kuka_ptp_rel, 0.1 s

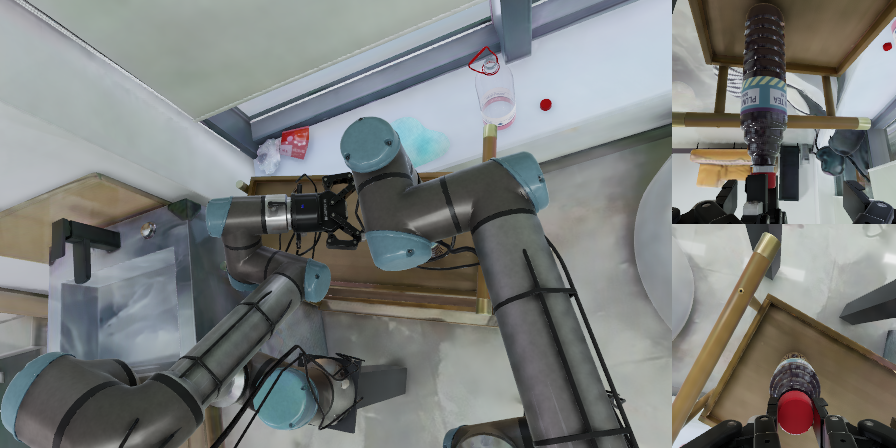R joints 109 -96 105 -97 -89 -10, 365 9 516, -5 1 -100, -49 87 3, 31. L joints 78 -94 141 -179 -148 43, 378 85 522, 17 -90 -40, 98 19 -1, 87. Camera 139 -187 1347, 23 39 -89, 11 -92 -37

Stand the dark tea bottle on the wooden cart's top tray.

R: PTP_REL {A1 0.17, A2 0.12, A3 -0.12, A4 -0.02, A5 0.01, A6 0.17}
R: GRIP(0.0)
L: PTP_REL {A1 -0.46, A2 0.10, A3 0.50, A4 -0.56, A5 0.58, A6 -0.19}
L: GRIP(87.6)
